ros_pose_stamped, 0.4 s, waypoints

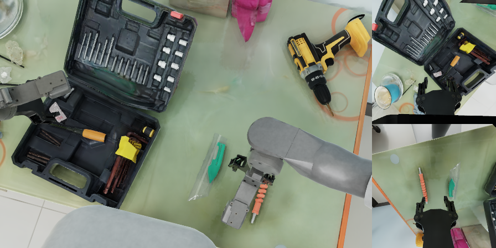R 312 -122 97, 0 0 -100, 16 99 0, 62. L 341 347 162, 43 -19 -88, -77 -59 -25, 59. Camera 112 -27 1075, 27 7 -96, 26 -96 0
right_pose: {position: {x: 0.3122, y: -0.1221, z: 0.0966}, orientation: {x: -0.080, y: -0.997, z: -0.001, w: 0.001}}
right_gripper: {position: 0.0624}
left_pose: {position: {x: 0.3406, y: 0.3474, z: 0.1616}, orientation: {x: -0.858, y: 0.453, z: -0.242, w: 0.017}}
left_gripper: {position: 0.0587}

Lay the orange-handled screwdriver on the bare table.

right_pose: {position: {x: 0.2933, y: -0.2322, z: 0.1264}, orientation: {x: -0.112, y: -0.994, z: -0.001, w: 0.003}}
right_gripper: {position: 0.0680}
left_pose: {position: {x: 0.3222, y: 0.2854, z: 0.1177}, orientation: {x: -0.751, y: 0.659, z: -0.048, w: 0.015}}
left_gripper: {position: 0.0446}
